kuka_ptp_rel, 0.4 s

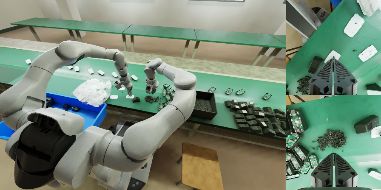R joints 16 -34 -110 -79 -24 35 59, 646 -142 43, 33 -2 -94, 5 100 -1, 3. L joints -30 9 135 -67 49 -57 1, 572 50 19, 11 -10 -99, 65 76 0, 1. Camera -82 -273 751, 67 21 -71, 30 -95 1

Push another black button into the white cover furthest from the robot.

R: PTP_REL {A1 0.15, A2 -0.06, A3 -0.13, A4 -0.01, A5 0.07, A6 0.03, A7 -0.09}
R: GRIP(0.5)
L: PTP_REL {A1 0.12, A2 0.00, A3 0.03, A4 0.03, A5 0.02, A6 0.10, A7 0.00}
L: GRIP(0.0)
